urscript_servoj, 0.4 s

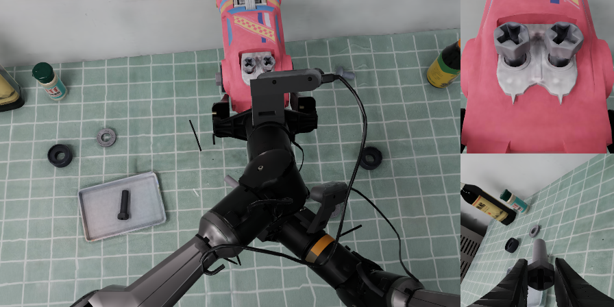R joints 51 93 -25 14 -50 43, 282 -7 148, 72 64 -27, 27 -62 -74, 18. L joints -52 112 -101 45 55 -69, 407 -27 247, 76 -2 -65, -3 -100 0, 93. Camera 91 49 953, 32 -3 -95, -10 -100 0
servoj([0.8903, 1.6292, -0.4348, 0.2374, -0.8807, 0.7460]) # right
rq_move(209) # right
servoj([-0.9102, 1.9553, -1.7580, 0.7896, 0.9664, -1.1982]) # left
rq_move(17) # left

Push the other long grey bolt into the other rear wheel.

servoj([0.8450, 1.6141, -0.4420, 0.2107, -0.8964, 0.3450]) # right
rq_move(246) # right
servoj([-0.7720, 1.7917, -1.5092, 0.6314, 0.6477, -0.8875]) # left
rq_move(45) # left
